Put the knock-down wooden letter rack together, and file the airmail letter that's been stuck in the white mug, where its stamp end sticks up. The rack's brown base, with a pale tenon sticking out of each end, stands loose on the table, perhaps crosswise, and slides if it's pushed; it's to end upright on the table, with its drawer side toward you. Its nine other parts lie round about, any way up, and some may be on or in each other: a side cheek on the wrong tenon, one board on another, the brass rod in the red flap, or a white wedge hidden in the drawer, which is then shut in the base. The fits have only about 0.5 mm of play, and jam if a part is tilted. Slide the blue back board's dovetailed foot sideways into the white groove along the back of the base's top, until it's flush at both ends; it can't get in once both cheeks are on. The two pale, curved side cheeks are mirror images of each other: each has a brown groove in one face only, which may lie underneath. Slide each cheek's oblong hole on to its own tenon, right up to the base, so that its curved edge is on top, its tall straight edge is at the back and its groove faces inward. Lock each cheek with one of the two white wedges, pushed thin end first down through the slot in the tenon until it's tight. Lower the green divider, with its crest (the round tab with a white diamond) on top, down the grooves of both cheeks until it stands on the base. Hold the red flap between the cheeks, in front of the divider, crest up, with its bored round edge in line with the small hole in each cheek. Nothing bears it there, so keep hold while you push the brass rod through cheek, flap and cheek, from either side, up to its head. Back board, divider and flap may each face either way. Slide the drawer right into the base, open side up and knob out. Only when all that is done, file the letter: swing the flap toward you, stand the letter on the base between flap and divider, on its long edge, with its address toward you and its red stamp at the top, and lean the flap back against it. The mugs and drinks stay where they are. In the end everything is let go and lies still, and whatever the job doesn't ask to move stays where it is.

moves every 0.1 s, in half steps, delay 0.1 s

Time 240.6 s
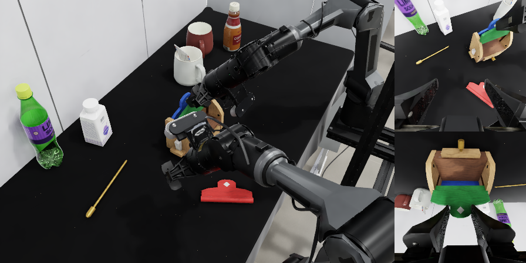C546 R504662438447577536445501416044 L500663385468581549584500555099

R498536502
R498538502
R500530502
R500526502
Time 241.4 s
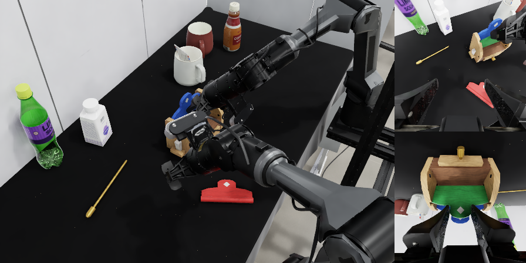C546 R504670438448577536445501417044 L500663385468581549584500555099

R500518502
R500516502
R500514502
R500508502
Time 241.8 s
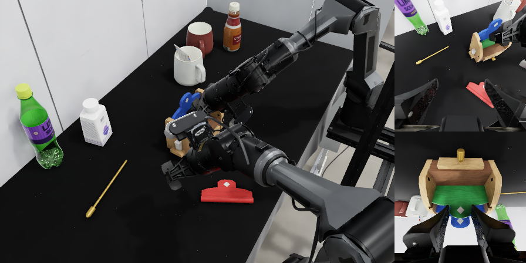C546 R504672438447577536445501417044 L500663385468581549584500555099

R500508502
R500508502
R500508502
R500508502
R500506502
R500506502
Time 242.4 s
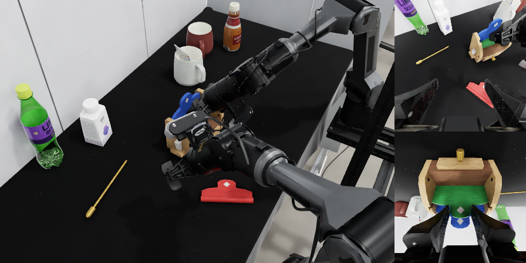C546 R504672438447577536444500417044 L500663385468581549584500555099

R500506500
R500506500
R500506500
R500506500
R500504500
R500504500
R500504500
R500504500
R500504500
R500502500500500500518 L492500501494504503500
R500500500500500500518 L482502503491506506500
R505492495500500500515 L464504504479512509460
R509474494 L448508506472518515460
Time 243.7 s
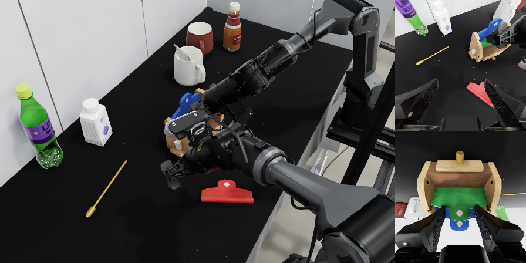C546 R504673437447577535445500416060 L499663386468582548585503552085

R518452489 L436510504464522516460
R528430483 L430514503462526516465
R535412480496504503500 L427516500460526517478
R538400482494506503500 L424520496460526515492
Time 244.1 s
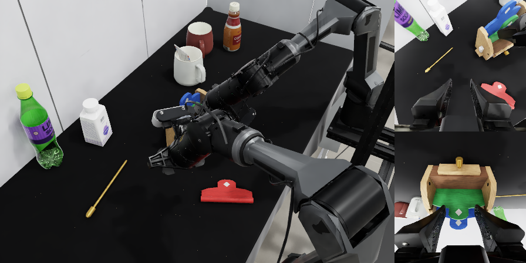C546 R506671435448578535445501416060 L490664387466586538590517540034

R538418486488508500500 L424522492458526513500
R538442488485510494500 L421524491457528511500
R535466490480514491500 L421526489457528509500
R531480493478516489500 L420530485457528509500
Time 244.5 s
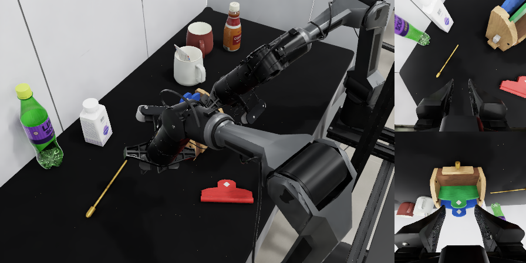C546 R512664431453582531442497419060 L476668387465591522593532518030

R533494491473520486500 L422532480457528507500
R534502486469522485500 L421534478458528505500
R536508482465524482500 L423536474458526503500
R537514478462526480500 L422536470458526501500
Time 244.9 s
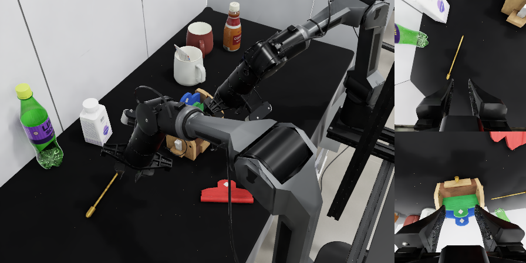C546 R516667429462589524435492424060 L466673385464593509593536498030

R536516474462526480500 L425538466457526499500
R534518472462526480500 L427538463457526497500
R531518469462526478500 L438536466463522496500
R531518467464528478500 L446532466467518495500
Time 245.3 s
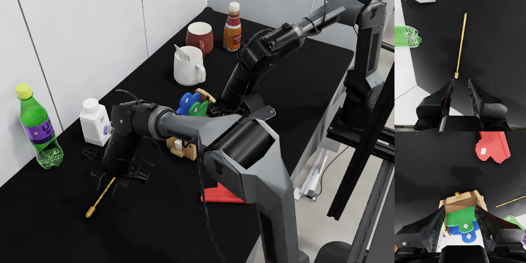C546 R522673424477597507423486438060 L453681381465594493591532473030

R526512463462528480500 L459524472475514496500
R524510462462528480500 L469518475479510497500
R518506461463528482500 L481510481486506498500
R514504459463530482500 L487506484489502498500
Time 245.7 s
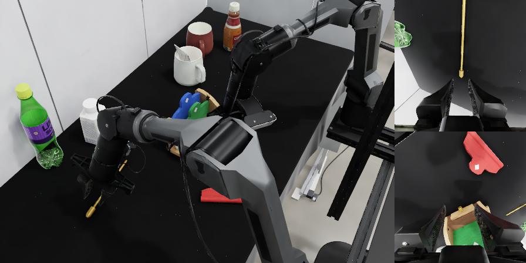C546 R525678419489599491413486453060 L447684378466593486589528464030

R509500458463530484500 L492502487494500499500
R507498458463530484500 L494500491
R503494457463530484500 L494500491
R501494457463530484500 L494500491
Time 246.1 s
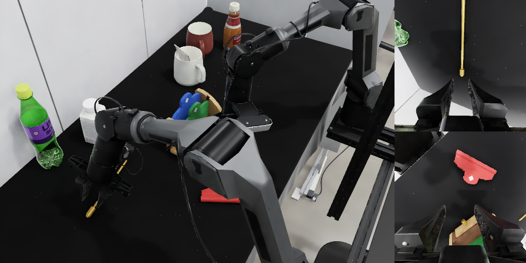C546 R527682413496597474405489472060 L447684378466593486589527463030

R495492458463532484500 L494500491
R493492459463532486500 L497502494
R490490463467528487500 L499502496
R488490465472524488500
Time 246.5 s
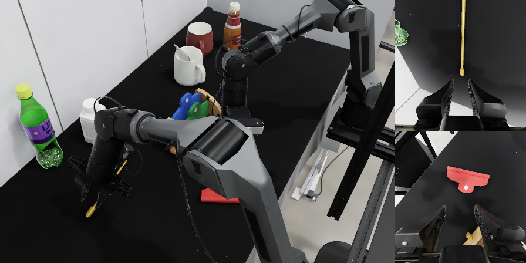C546 R526684408499591460401494489060 L446684377466593485589527463030

R489490471478520491500
R490490473481516495500
R492488477485512496500
R492488479488510498500
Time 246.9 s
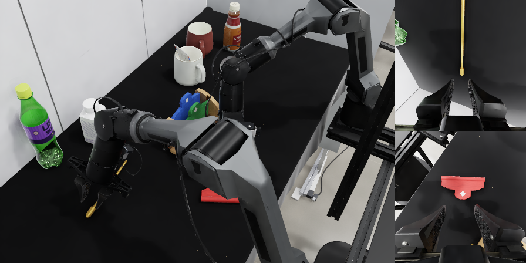C546 R525686404499587450400499502060 L446684377466593484589526463030

R495486483490506500500
R495486483492504499500
R497486482492500501500
R497484484494500501500
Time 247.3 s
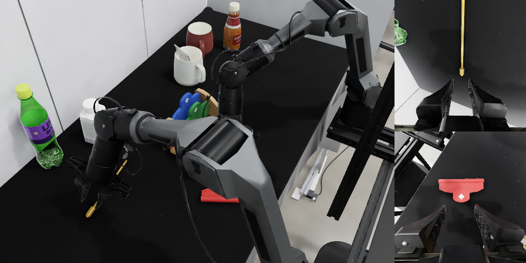C546 R524688402498585448400501505060 L446684377466593484589526463030

R498480486
R500480488
R500478488496498503500
R500478488496496503500
